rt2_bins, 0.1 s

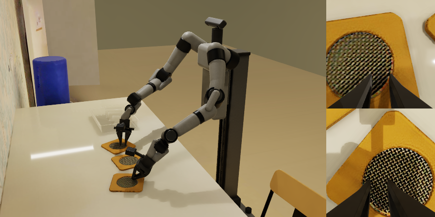R 530 -2 17, 20 35 -91, 88 -47 1, 22. L 568 351 19, 53 -31 -79, -52 -86 -1, 22. Camera 931 1690 852, -33 -88 -34, -94 35 0

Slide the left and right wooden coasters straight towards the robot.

0 124 127 128 129 126 127 191 123 128 127 129 129 128 193
